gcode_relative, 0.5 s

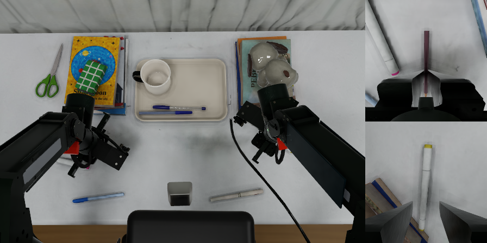R 340 -206 48, 16 -14 -98, -79 57 -21, 36. L 294 249 13, -1 -1 -100, 89 -46 0, 6. Camera 156 9 843, 26 2 -97, 2 -100 -1

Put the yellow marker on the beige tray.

T1 G91 G1 X-0.8 Y-0.4 Z0.1 A-0.3 B-0.1 C-0.1 S36.7
T2 G91 G1 X0.0 Y0.0 Z0.0 A0.1 B0.1 C-0.1 S0.0
